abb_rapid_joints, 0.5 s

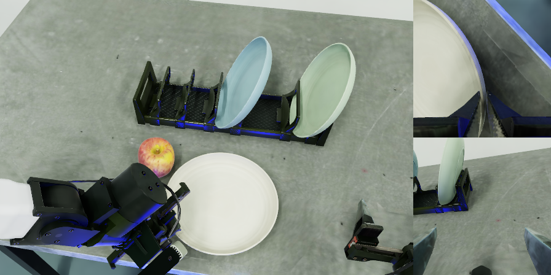R joints 8 1 0 -12 1 10, 238 -270 113, 96 12 -26, 8 -98 -18, 88. L joints -56 77 32 -12 -6 84, 189 56 38, 37 -40 -84, -57 62 -54, 5. Camera -36 -38 614, 59 10 -80, 17 -99 0
T_ROB_R: MoveAbsJ [8.4,1.4,0.0,-11.5,0.6,10.4], vmax, fine, tool0;
T_ROB_R: g_MoveTo 87.8;
T_ROB_L: MoveAbsJ [-56.0,77.4,32.1,-11.6,-5.9,83.8], vmax, fine, tool0;
T_ROB_L: g_MoveTo 5.3;

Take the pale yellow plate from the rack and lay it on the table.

T_ROB_L: MoveAbsJ [-55.6,80.0,29.6,-5.9,-5.8,84.6], vmax, fine, tool0;
T_ROB_L: g_MoveTo 0.0;
